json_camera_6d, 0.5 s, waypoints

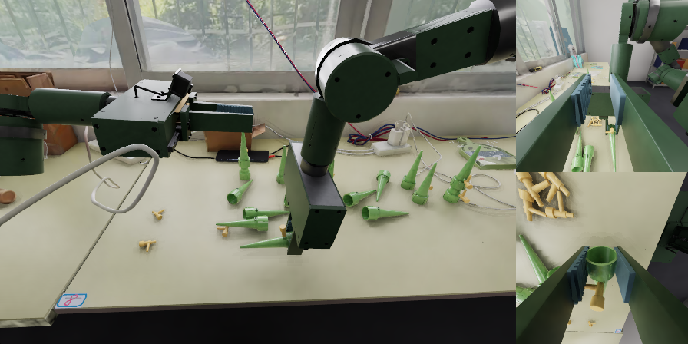R 61 117 422, -9 81 58, 4 59 -81, 27. L -21 -72 329, 100 4 9, 5 56 -83, 22. Base. Head 0 35. Camera 377, -1 -83 -56
{"right": {"position": [0.061, 0.117, 0.422], "rotation": [0.995, 0.050, 0.090, 0.044, 0.588, -0.808], "gripper": 0.027}, "left": {"position": [-0.021, -0.072, 0.329], "rotation": [0.085, -0.828, -0.554, 0.051, 0.559, -0.828], "gripper": 0.022}, "base": [0.000, 0.000, 0.000], "head": [0.000, 0.602]}

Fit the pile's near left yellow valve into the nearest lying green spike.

{"right": {"position": [0.061, 0.137, 0.435], "rotation": [0.995, 0.050, 0.090, 0.044, 0.588, -0.808], "gripper": 0.000}, "left": {"position": [-0.021, -0.072, 0.329], "rotation": [0.083, -0.828, -0.554, 0.052, 0.559, -0.828], "gripper": 0.021}, "base": [0.000, 0.000, 0.001], "head": [0.000, 0.602]}
